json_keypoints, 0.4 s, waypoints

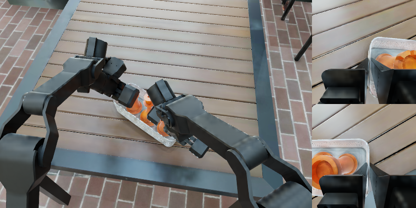R 414 -41 68, 34 -12 -93, -56 -82 -10, 1. L 551 156 68, 39 -33 -86, -51 -86 10, 2. Camera 74 7 728, 55 4 -83, 7 -100 0
{"right": {"points": [373.6, -26.8, 179.8, 419.8, -32.3, 68.7, 408.2, -49.2, 66.7]}, "left": {"points": [504.3, 195.6, 171.5, 545.0, 147.2, 69.0, 556.1, 165.8, 66.9]}}

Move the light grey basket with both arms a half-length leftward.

{"right": {"points": [375.4, 41.5, 181.0, 421.6, 35.0, 69.9, 410.1, 18.8, 67.9]}, "left": {"points": [510.5, 261.5, 173.5, 550.9, 213.1, 70.9, 561.4, 230.0, 69.0]}}
